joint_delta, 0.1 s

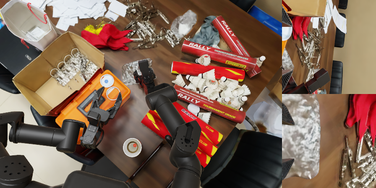R joints -63 -6 93 -47 -80 23 -12, 615 54 14, 54 36 -76, 56 -83 0, 59. L joints -30 56 -84 -132 46 -8 77, 414 135 222, 97 1 -24, 1 -100 0, 75. Camera 247 -62 1169, 20 7 -98, 33 -94 0

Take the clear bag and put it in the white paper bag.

R501499501500500503502485 L500500500500500500500501
